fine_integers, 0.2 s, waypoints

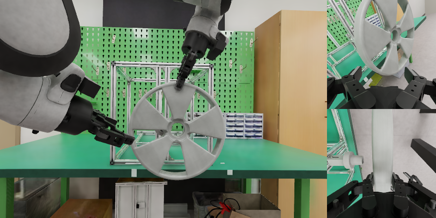R 632 -50 314, -3 37 -93, -100 -2 2, 35. L 549 103 181, 73 -59 -34, -68 -64 -36, 85. Camera 129 8 239, 100 -2 0, -2 -100 2
63177,-5004,31365,-20377,20133,4096,3450,54876,10265,18116,21109,-12503,16968,8495

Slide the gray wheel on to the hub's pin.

64859,-882,31665,-20348,20044,4219,5,54874,10255,18117,21122,-12486,16987,8494
